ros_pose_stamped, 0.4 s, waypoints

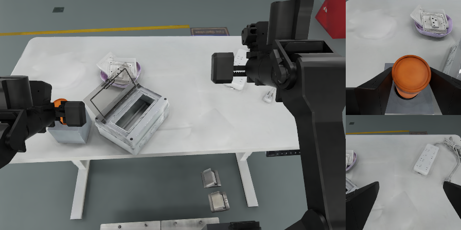R 350 -254 281, 77 -2 -64, -2 -100 1, 86. L 356 229 137, 78 -5 -63, -6 -100 0, 40. Camera -33 -50 639, 57 -6 -82, -6 -100 3
right_pose: {position: {x: 0.3503, y: -0.2539, z: 0.2810}, orientation: {x: 0.905, y: -0.006, z: 0.426, w: 0.007}}
right_gripper: {position: 0.0860}
left_pose: {position: {x: 0.3563, y: 0.2293, z: 0.1370}, orientation: {x: 0.902, y: -0.028, z: 0.430, w: 0.013}}
left_gripper: {position: 0.0402}

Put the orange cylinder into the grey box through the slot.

right_pose: {position: {x: 0.3503, y: -0.2539, z: 0.2810}, orientation: {x: 0.905, y: -0.005, z: 0.426, w: 0.007}}
left_pose: {position: {x: 0.3559, y: 0.2277, z: 0.1767}, orientation: {x: 0.902, y: -0.028, z: 0.430, w: 0.013}}
left_gripper: {position: 0.0246}
